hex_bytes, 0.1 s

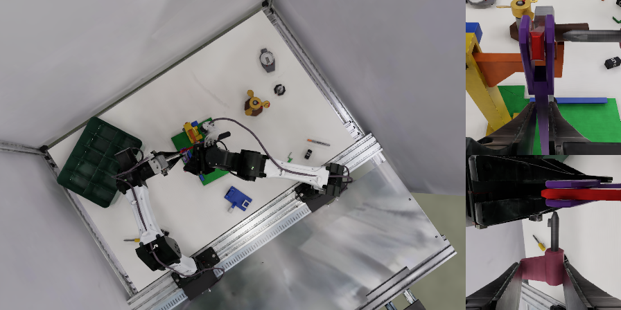R -141 1131 51, -82 55 15, 57 77 29, 34. L -181 1205 96, 88 10 46, 46 0 -89, 9. Camera 1425, 0 100 8, 100 0 0

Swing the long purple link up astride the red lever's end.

800800800800800800FFF800800800800800800FFF
